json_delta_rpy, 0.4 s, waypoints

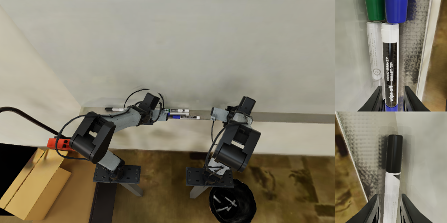R 300 -308 30, 53 6 -84, 84 -17 52, 25. L 303 87 30, 52 0 -85, -85 0 -52, 25. Camera -177 -42 965, 47 3 -88, 4 -100 -1

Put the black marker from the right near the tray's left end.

{"right": {"position": {"x": 9.9, "y": -2.9, "z": -13.2}, "rotation": {"roll": 0.2, "pitch": -0.2, "yaw": -0.6}}, "left": {"position": {"x": 9.0, "y": 1.3, "z": -13.7}, "rotation": {"roll": -0.1, "pitch": 0.2, "yaw": -0.1}}}
